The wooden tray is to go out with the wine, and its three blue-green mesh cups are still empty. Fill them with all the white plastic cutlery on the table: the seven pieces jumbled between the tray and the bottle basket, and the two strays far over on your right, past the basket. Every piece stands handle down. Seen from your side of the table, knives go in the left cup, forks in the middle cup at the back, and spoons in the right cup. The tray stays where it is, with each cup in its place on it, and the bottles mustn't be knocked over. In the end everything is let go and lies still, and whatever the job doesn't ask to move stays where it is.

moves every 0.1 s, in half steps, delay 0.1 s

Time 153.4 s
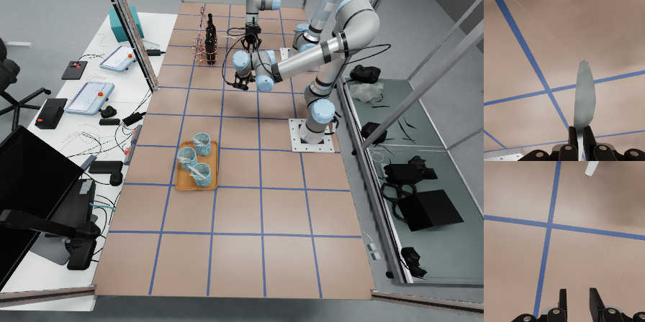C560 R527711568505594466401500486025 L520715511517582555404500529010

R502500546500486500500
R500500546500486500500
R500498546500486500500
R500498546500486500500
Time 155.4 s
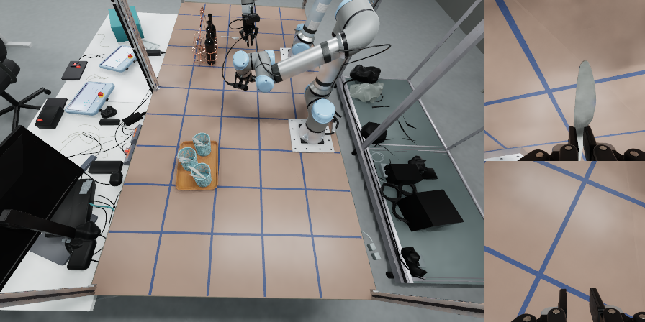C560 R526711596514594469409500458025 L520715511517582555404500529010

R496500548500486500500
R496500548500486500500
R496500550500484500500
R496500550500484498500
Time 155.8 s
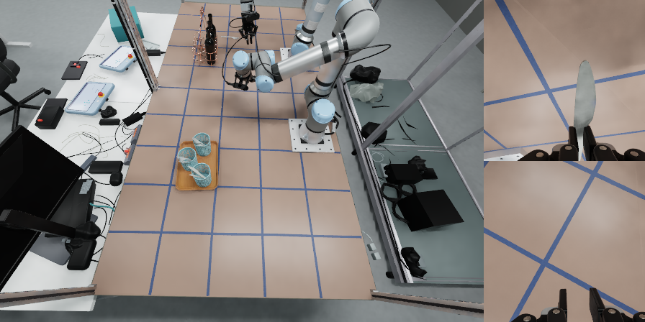C560 R525710602516594470412500452025 L520715511517582555404500529010

R496500546500486498500
R496498544500486498500
R496498546500486500500
R494498546500486500500
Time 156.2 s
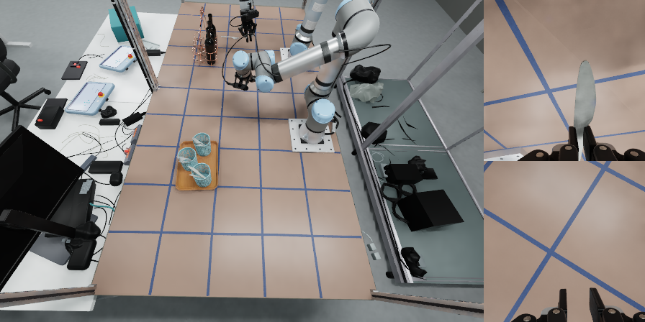C560 R525710608518594471415500447025 L520715511517582555404500529010

R494500548500486500500
R494500548500486500500
R494500548498486500500
R494500550498484500500
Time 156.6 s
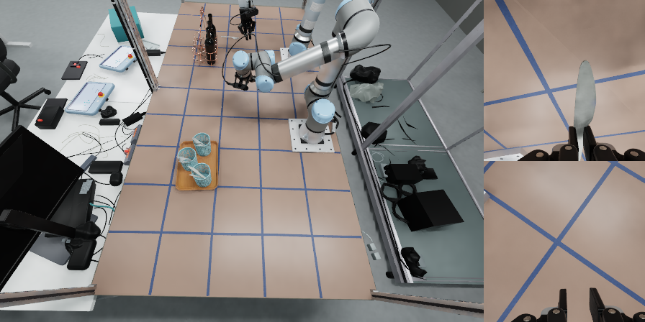C560 R524710613520594472418500442025 L520715511517582555404500529010

R494498546500486500500
R494498546500486500500
R494498546500486500500
R494498546500486500500
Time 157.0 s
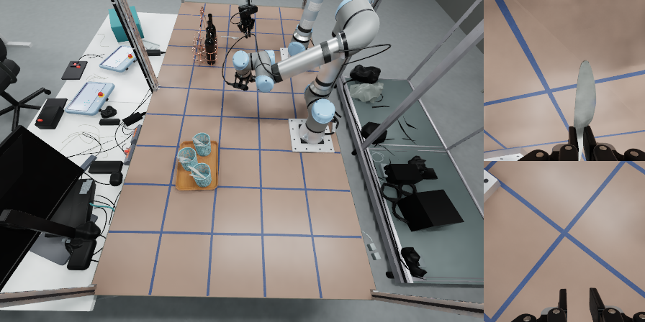C560 R523710619521594473422500437025 L520715511517582555404500529010

R492498548500486500500
R492498548500484498500
R492498548500484498500
R492500548500484498500
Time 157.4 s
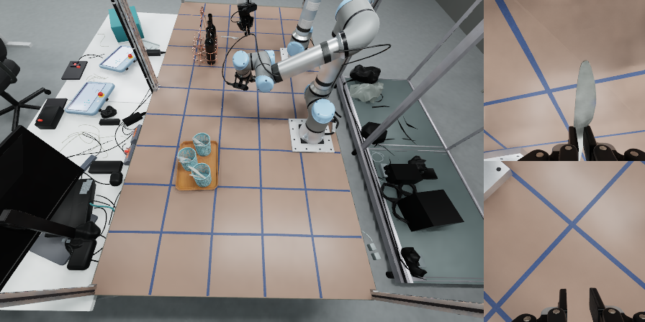C560 R522709625523594475426500433025 L520715511517582555404500529010

R492500544500486500500
R492500544500486500500
R492498544500486500500
R490498546500486500500
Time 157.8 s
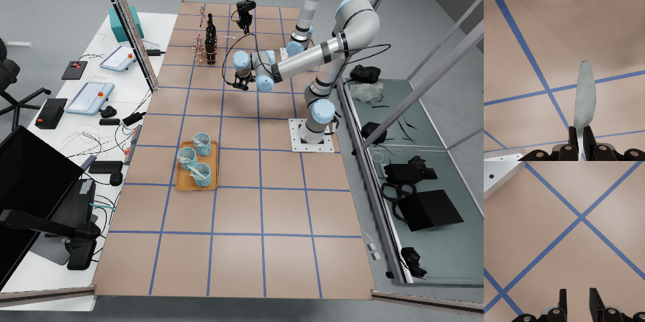C560 R521709630524594476430500428025 L520715511517582555404500529010

R490498548500486500500
R490498548500486500500
R490498548500486500500
R490498548500486500500
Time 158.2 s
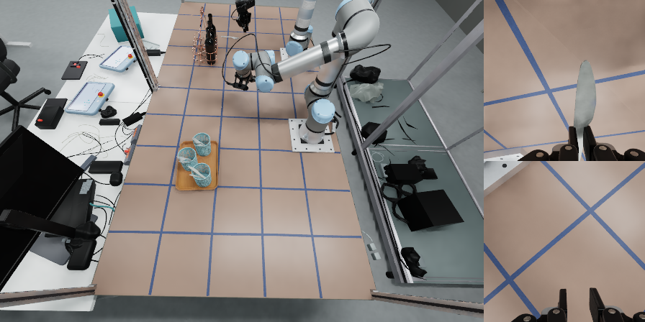C560 R519709636526594478435500424025 L520715511517582555404500529010

R490498544500486500500
R490498544500486500500
R488498544500486498500
R488498546500486498500
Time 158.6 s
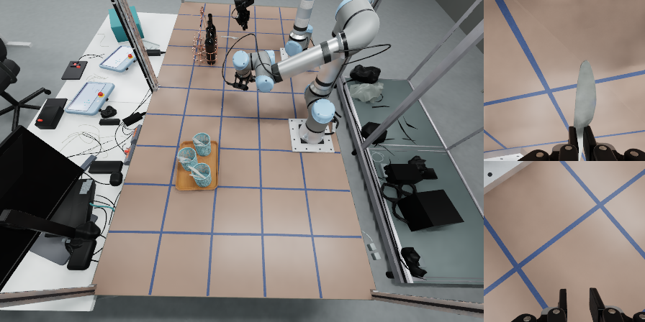C560 R518708641527594479439500421025 L520715511517582555404500529010

R488496546500486498500
R486496549500484500500
R486496549498484500500
R486496549498484500500
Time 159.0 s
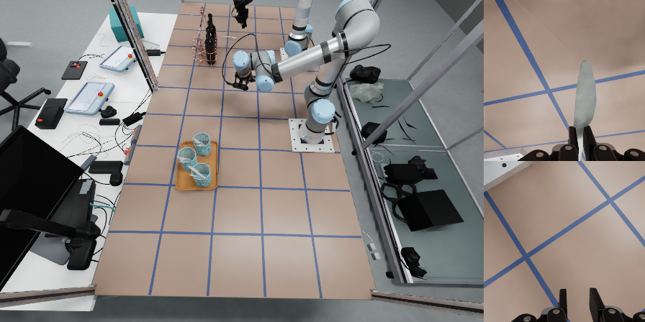C560 R516708647528594481444500417025 L520715511517582555404500529010

R488498544500486500500
R487498542500486500500
R487498542500486500500
R486496545500486500500
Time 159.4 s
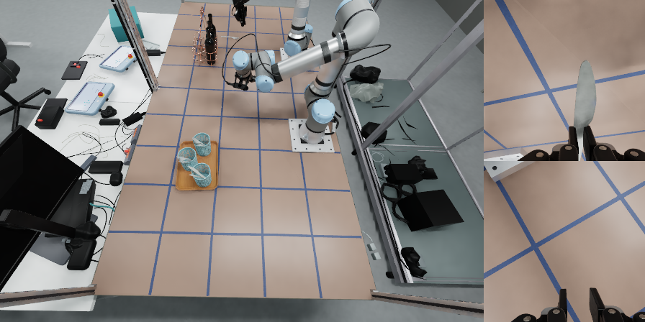C560 R515707652529594483449500414025 L520715511517582555404500529010

R484496545500486500500
R484496547500486500500
R484496547500486500500
R484496547500484498500
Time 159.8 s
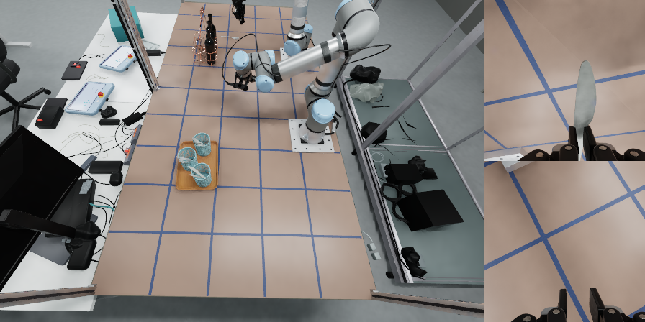C560 R513707658530594485454500411025 L520715511517582555404500529010

R485498543500486498500
R483496543500486498500
R483496543500486500500
R482496545500486500500
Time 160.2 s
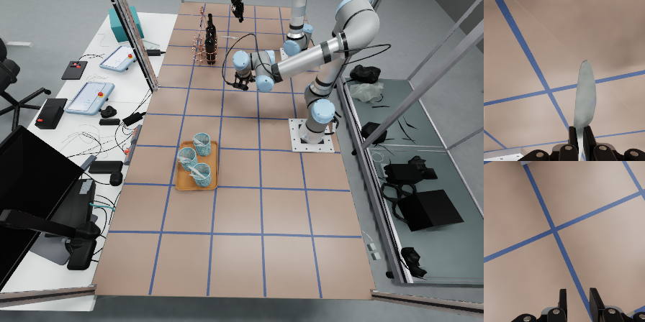C560 R511706663531594486460500409025 L520715511517582555404500529010

R482496545500486500500
R482496545500486500500
R480496545500484500500
R482496545500484500500
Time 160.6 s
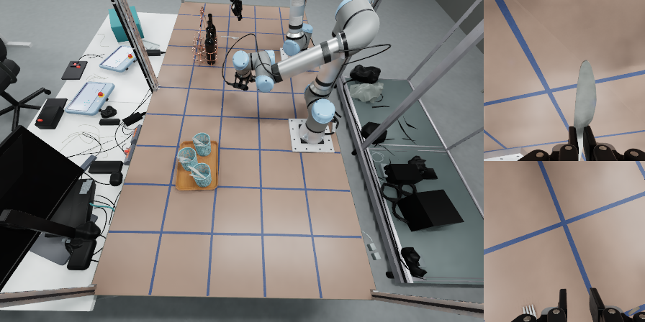C560 R509705669532594488465500406025 L520715511517582555404500529010

R481496543498486500500
R483496539498488500500
R483496537500488500500
R483496533500490498500
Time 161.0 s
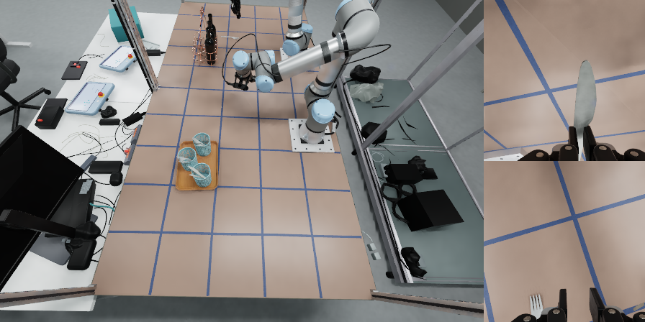C560 R506705674532594490471500404025 L520715511517582555404500529010

R485496531500490498500
R487498526500490498500
R487498524500492500500
R489498522500492500500
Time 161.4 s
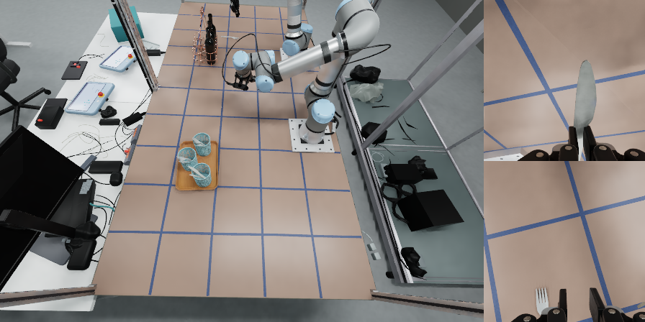C560 R504704677533594491475500403025 L520715511517582555404500529010

R489498520500492500500
R491498518500494500500
R493500516
R492500514500496500500
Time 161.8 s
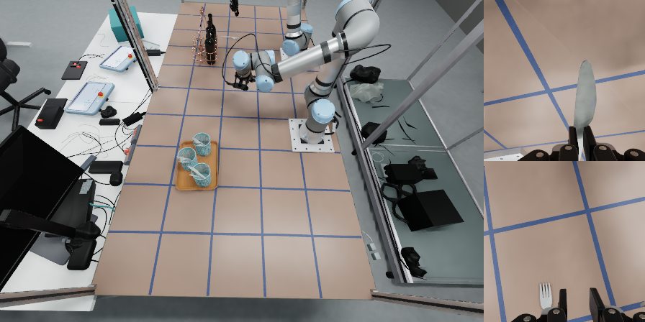C560 R503704679533594493477500403025 L520715511517582555404500529010

R494500512500496500500
R494500510
R494500510500496500500
R494500510
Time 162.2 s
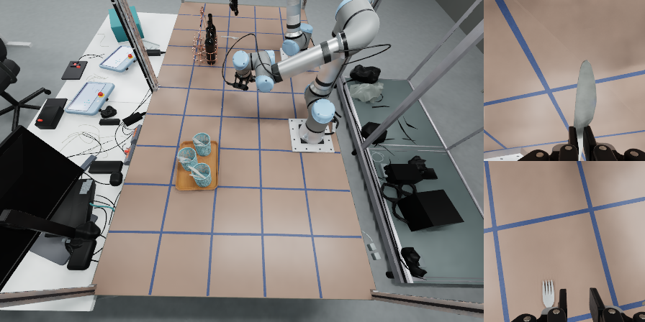C560 R502704681533594493479500402025 L520715511517582555404500529010

R496500508500496498500
R496500508
R496500508
R496500508498496500500
